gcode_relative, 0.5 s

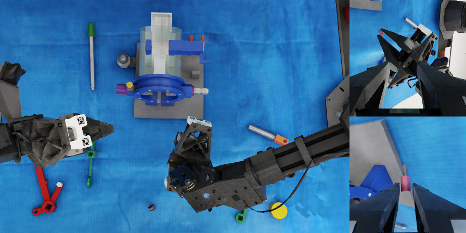R -60 -37 73, 54 7 -84, -81 30 -50, 9. L -72 105 247, 32 -74 -59, 4 -61 79, 22. Camera -168 -2 809, 21 -2 -98, 1 -100 2

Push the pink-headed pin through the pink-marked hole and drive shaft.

T1 G91 G1 X6.3 Y4.9 Z4.3 A-2.2 B-14.0 C14.3 S0.0
T2 G91 G1 X0.0 Y0.0 Z0.0 A0.0 B0.0 C0.0 S21.4
